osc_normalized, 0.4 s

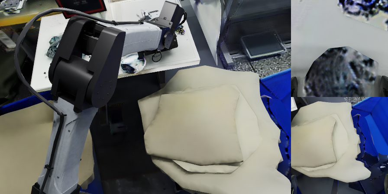R 278 -270 322, 48 2 -88, 2 -100 -1, 98. L 568 126 14, 61 31 -73, 45 -89 0, 95. Camera 58 -3 568, 45 18 -88, 20 -98 -10

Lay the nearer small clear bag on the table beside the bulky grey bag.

[0.000, 0.000, 0.000, 0.000, 0.000, 0.000, -1.00, 0.011, 0.005, 0.022, -0.013, 0.047, -0.364, -0.95]
